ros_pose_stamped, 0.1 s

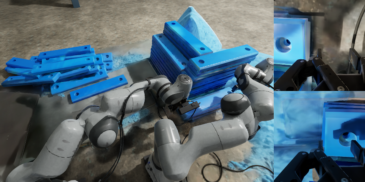R 278 -1029 113, 18 -8 -98, -6 99 -9, 53. L 253 -495 109, 1 -12 -99, -8 99 -12, 52. Camera -129 -79 944, 59 -19 -78, -30 -95 0
right_pose: {position: {x: 0.2785, y: -1.0292, z: 0.1132}, orientation: {x: -0.032, y: 0.995, z: -0.043, w: 0.089}}
right_gripper: {position: 0.0529}
left_pose: {position: {x: 0.2533, y: -0.4953, z: 0.1091}, orientation: {x: -0.038, y: 0.998, z: -0.058, w: 0.001}}
left_gripper: {position: 0.0515}

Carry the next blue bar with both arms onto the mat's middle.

right_pose: {position: {x: 0.2827, y: -1.0324, z: 0.0873}, orientation: {x: -0.028, y: 0.995, z: -0.046, w: 0.088}}
right_gripper: {position: 0.0522}
left_pose: {position: {x: 0.2531, y: -0.4955, z: 0.1091}, orientation: {x: -0.038, y: 0.998, z: -0.058, w: 0.000}}
left_gripper: {position: 0.0519}
